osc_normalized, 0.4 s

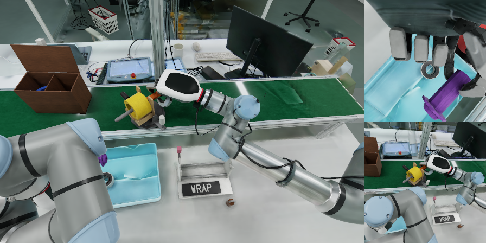R 652 111 269, 8 71 -70, 56 55 62, 23, tips 27 93 188, 29 133 192, 32 113 125, 3 132 142, -23 143 118. L 367 314 248, 88 -10 -46, -46 -5 -88, 26, tips -19 98 192, -22 138 197, -19 114 125, -3 124 104, 16 127 84. Camera 154 25 818, 56 -4 -83, 1 -100 6

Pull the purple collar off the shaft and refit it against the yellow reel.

[-0.019, 0.019, 0.000, 0.000, 0.000, 0.000, 1.00, 0.000, 0.000, 0.000, 0.000, 0.000, 0.000, 0.000, 0.000, 0.000, 0.000, 0.000, 0.000, 0.000, 0.000, 0.000, 0.000, 0.000, 0.000, 0.000, 0.000, 0.000, 1.00, 0.000, 0.000, 0.000, 0.000, 0.000, 0.000, 0.000, 0.000, 0.000, 0.000, 0.000, 0.000, 0.000, 0.000, 0.000]
